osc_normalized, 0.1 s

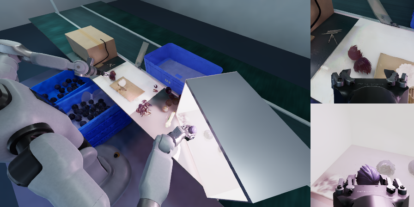R 559 -483 127, 83 -24 -50, -27 -96 0, 54. L 526 383 115, 64 21 -74, 33 -95 2, 80. Camera 139 -503 872, 45 37 -81, 65 -76 1

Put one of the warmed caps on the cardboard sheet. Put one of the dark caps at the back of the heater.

[0.126, -0.111, -0.021, 0.004, 0.008, -0.053, 0.73, -0.002, -0.010, 0.005, -0.002, -0.009, 0.001, -0.57]
